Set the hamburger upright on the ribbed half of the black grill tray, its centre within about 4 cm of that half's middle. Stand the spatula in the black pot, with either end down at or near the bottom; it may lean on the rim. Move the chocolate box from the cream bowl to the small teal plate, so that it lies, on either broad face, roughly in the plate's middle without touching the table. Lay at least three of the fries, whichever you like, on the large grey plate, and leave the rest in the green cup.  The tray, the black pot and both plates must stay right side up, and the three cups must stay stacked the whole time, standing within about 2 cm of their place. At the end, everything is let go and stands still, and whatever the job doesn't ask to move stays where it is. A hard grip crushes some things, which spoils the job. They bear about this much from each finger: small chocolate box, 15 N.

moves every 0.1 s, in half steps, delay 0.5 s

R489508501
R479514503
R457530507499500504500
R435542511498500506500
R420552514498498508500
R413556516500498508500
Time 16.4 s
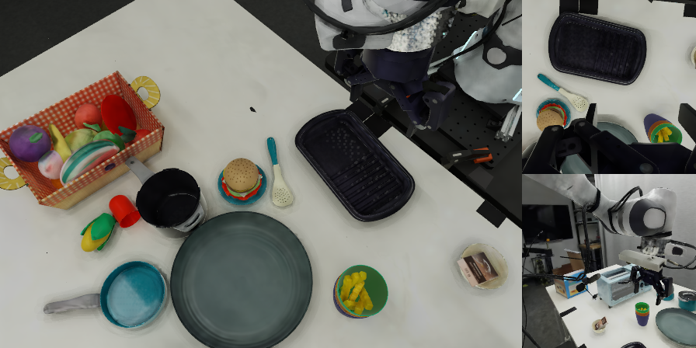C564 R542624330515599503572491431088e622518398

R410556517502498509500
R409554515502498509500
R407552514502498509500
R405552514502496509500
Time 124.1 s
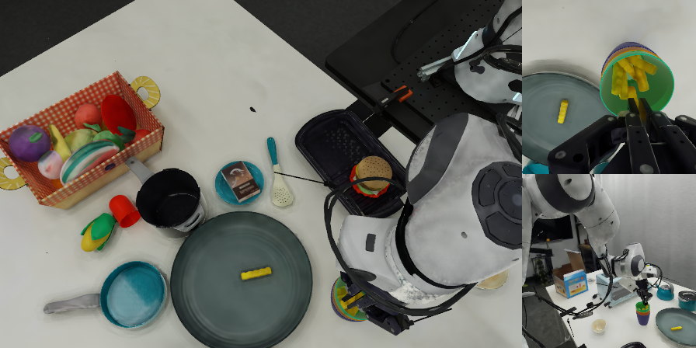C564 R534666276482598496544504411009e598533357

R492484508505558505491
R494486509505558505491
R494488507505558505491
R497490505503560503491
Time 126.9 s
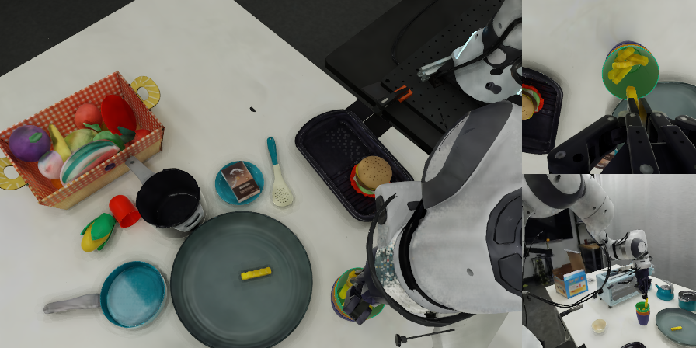C564 R535652281491599513436504423009e603532357

R503492503
R504494501
R504496501
hold
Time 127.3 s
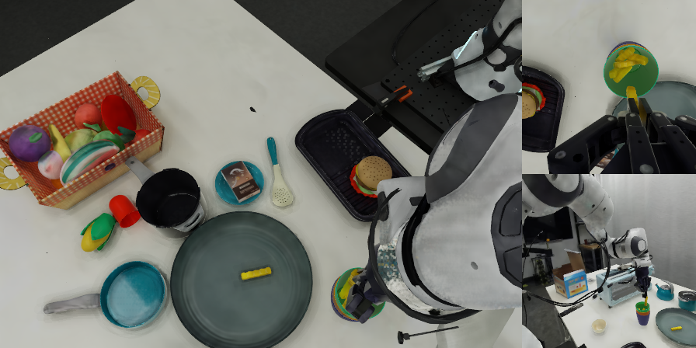C564 R536652281492599513436505423009e603531358

hold
hold
hold
R487502503
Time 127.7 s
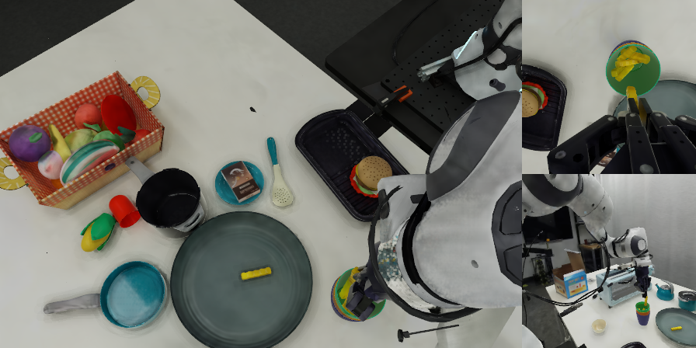C564 R536651282492599514436505423009e604531358

R474502505
R446506508
R423510510496498499491
R404518509493496494491
R393526506488494491491
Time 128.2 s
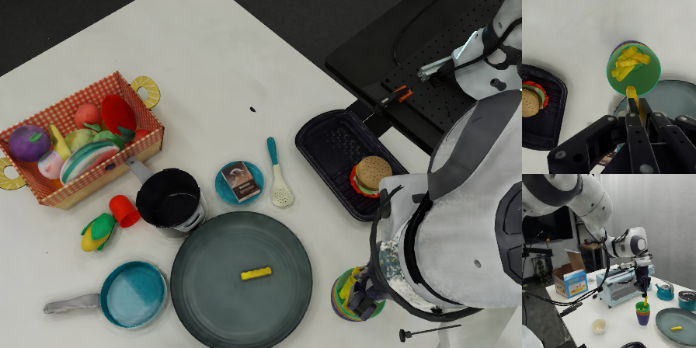C564 R536651282492599514436506423009e604531359

R388538501483492487491
R388546499479490484491
R393554496474486481491
R398558493471484478491
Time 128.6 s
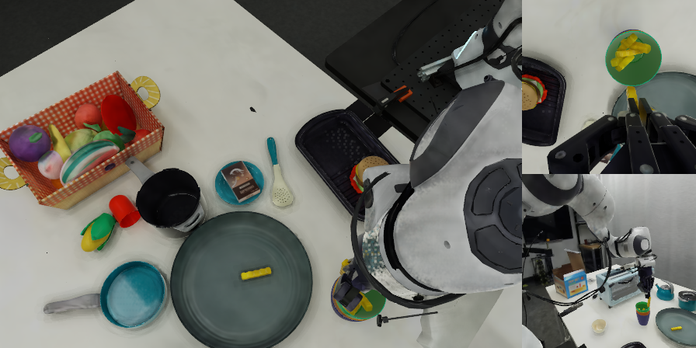C564 R530650286494599513436506423009e602531359

R398560493467484475491
R398560495467484475491
R399560498468484473491
R401560498469484471491
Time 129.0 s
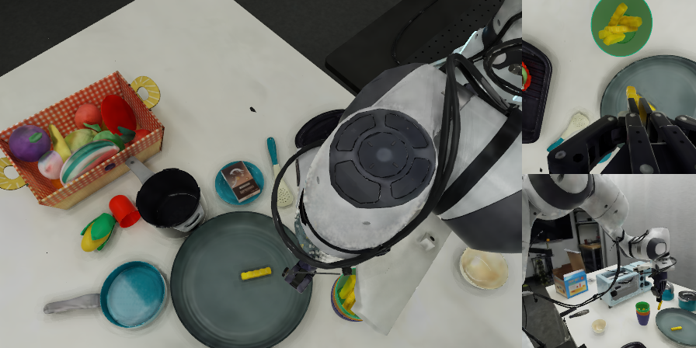C564 R516654290503600504440505420009e594535358

R402560496467482468491
R400562496467484468491
R404566495472486474491
R413566493477490479491
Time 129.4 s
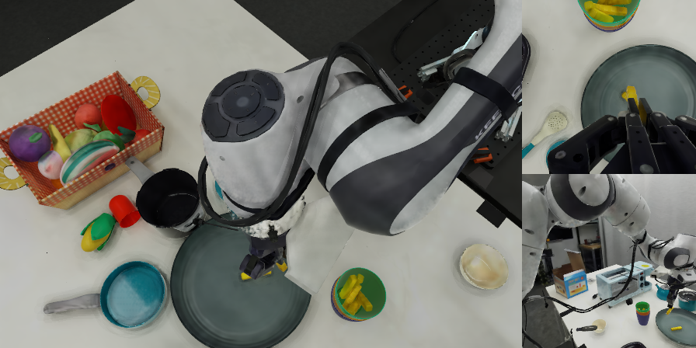C564 R504661292516598488447499416009e582542358

R426562490481492485491
R448548486487494488491
R459544485491498494491
R466540487495500497491
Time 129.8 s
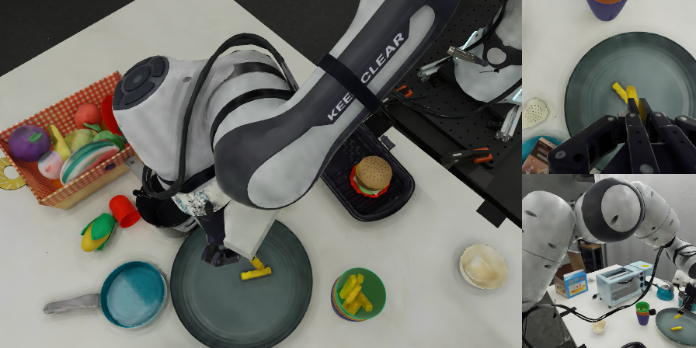C564 R493667295532591476453493412009e569553360

R469538492
R472536497
R473534501
R477530502
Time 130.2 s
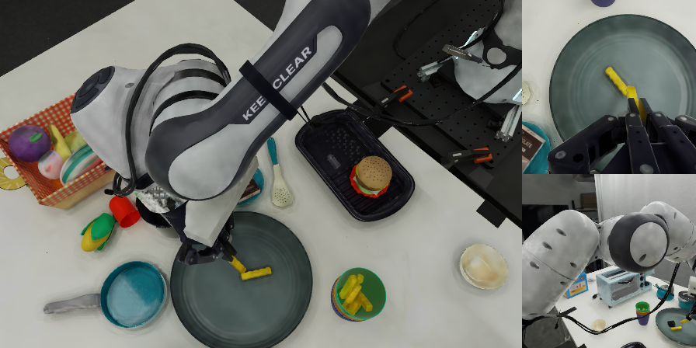C564 R486674295539587471456490411009e560565361

R479530503
R481530503
R483530502
R483526502
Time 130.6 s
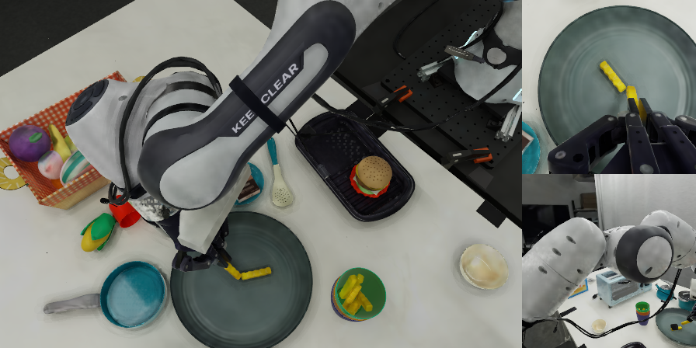C564 R484677294539587471457489410009e558569360

R485522502
R483518502
R485516502
R484516504
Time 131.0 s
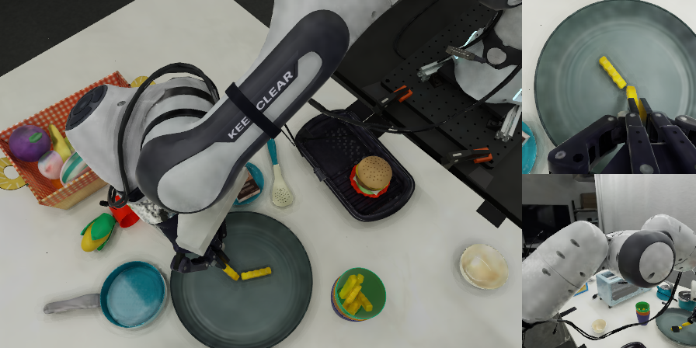C564 R484679294539587471457489410009e557571360

R484516504
R484514504
R489512503
R494506500
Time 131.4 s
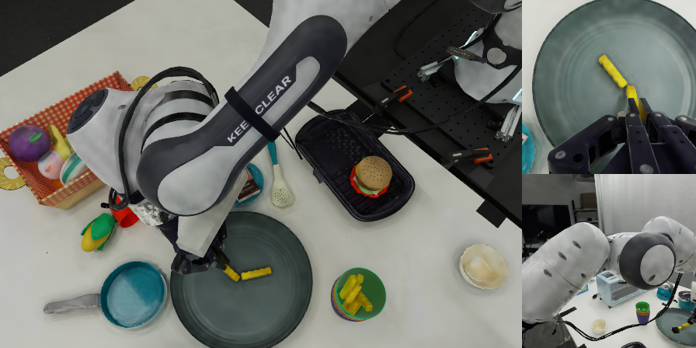C564 R484680294539587471457490410009e557573360

hold
hold
R504498499
R504500501
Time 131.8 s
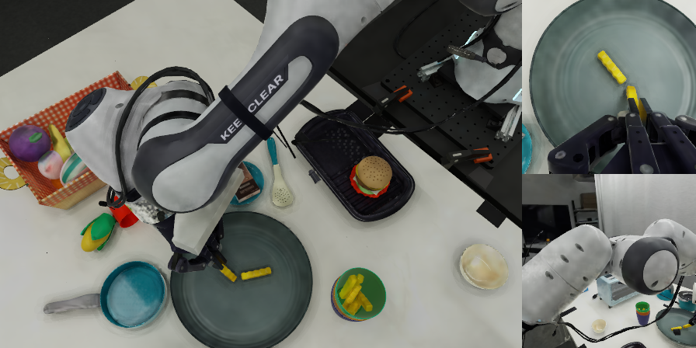C564 R482682294540586469456488411009e555574361

R503500503
R503500503
R503500503
R503500503
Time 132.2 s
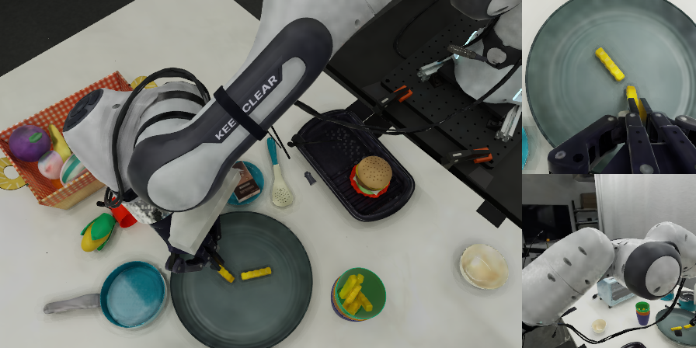C564 R481682294540586468456488411009e555576361

R503500505
R503500505
R500500506
R500498506
R500498506
R500498506502500501517
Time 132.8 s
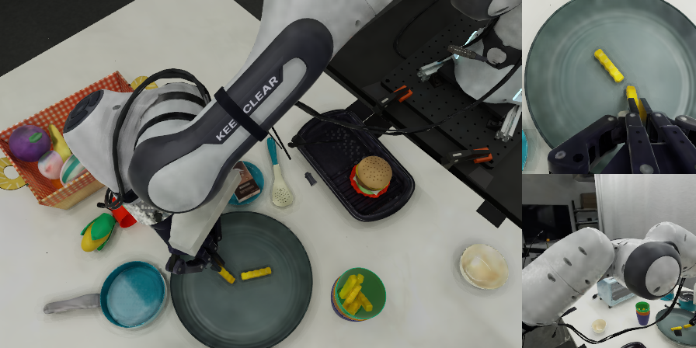C564 R482682293540586468455488411009e555576361

R501498504502500501517
R501498502500500500517
R504498501500500500508
R504498499
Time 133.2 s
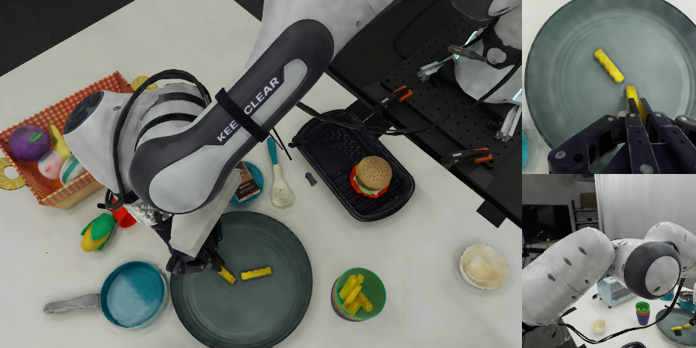C564 R482682294540586469456489411009e555576361

R504498499
hold
hold
hold
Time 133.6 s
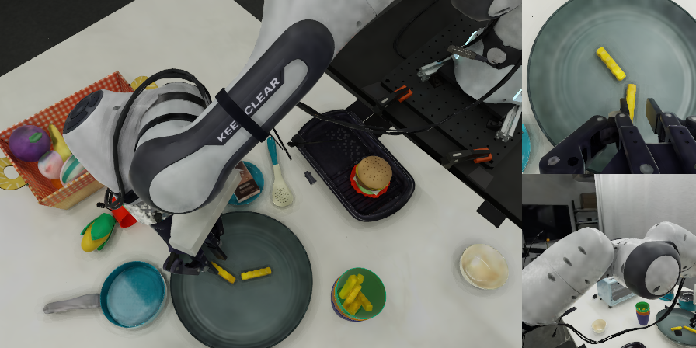C564 R481682294540587470456489411026e555576361

hold
hold
R493490502
R488478505
R492456506498494501493
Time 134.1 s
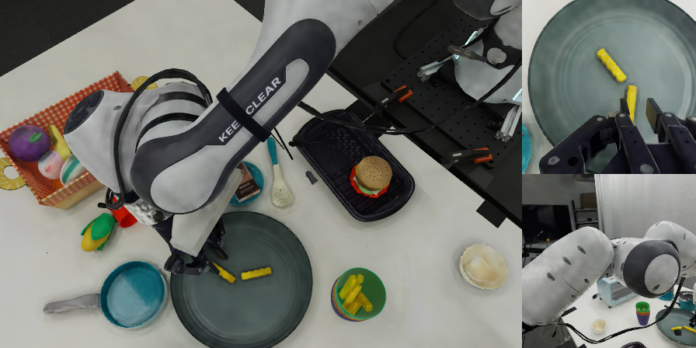C564 R482682294540587470456489411026e555575361

R498440508497486503493
R520442503496470507495
R538454498497458512500
R556468492496450514500
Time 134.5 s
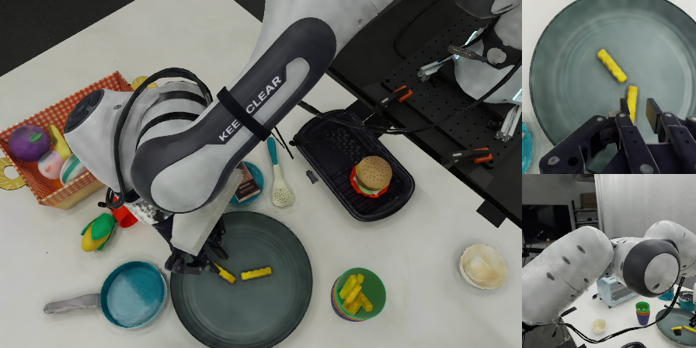C564 R482681295540587470456489411026e555574361

R567478489496448514500
R570482488494446515500
R565484489493446517500
R563484490493446517500
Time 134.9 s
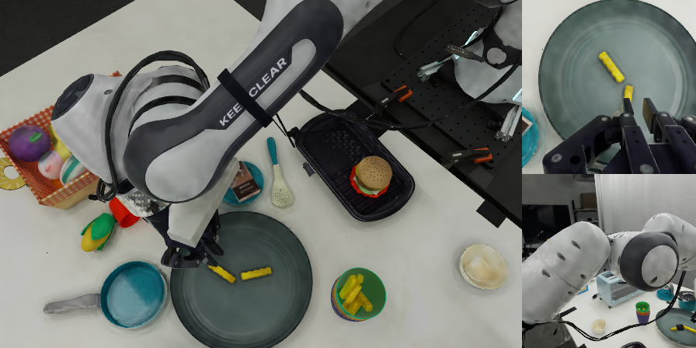C564 R482673295539588473465487407018e557570361

R561484489493446517500
R559482489493446517500
R559482489493446519500
R559482489493446519500
